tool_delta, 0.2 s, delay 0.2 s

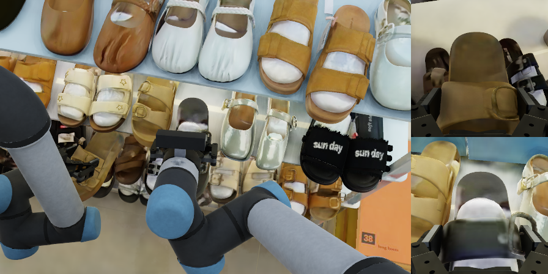R -39 834 318, 7 69 72, 100 0 -9, 71. L -333 1037 345, 41 72 56, 85 -9 -51, 68. Camera 1300, 0 93 36, 100 0 0

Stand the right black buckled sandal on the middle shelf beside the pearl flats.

R537502533497498504461 L500500500500500500462
